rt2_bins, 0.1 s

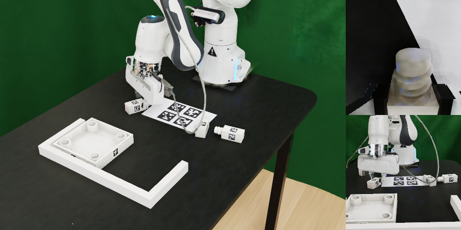R 300 -124 23, 16 -8 -98, 45 89 0, 29. Camera 1278 619 770, -71 -45 -55, -54 84 0

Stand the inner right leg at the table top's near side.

0 132 127 135 128 129 130 255
